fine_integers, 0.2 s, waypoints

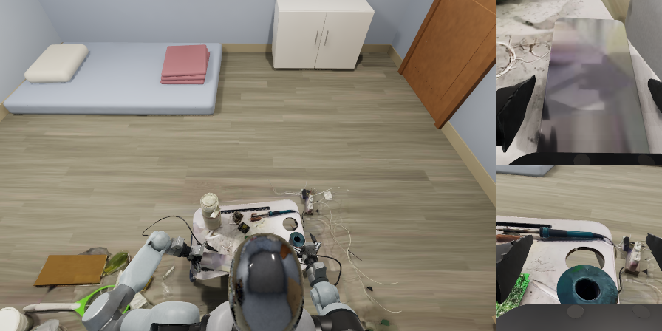R 419 -211 160, 95 15 -28, 17 -98 4, 92. L 338 194 16, -10 -82 -57, -99 12 0, 92. Camera -69 35 1277, 63 0 -78, 1 -100 0
41917,-21076,15958,-24416,-2417,-18411,9220,33833,19432,1610,15209,-17161,8031,9220

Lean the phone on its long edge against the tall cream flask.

41917,-21076,15958,-24416,-2417,-18411,9220,33689,18882,660,15260,-17093,8113,8876
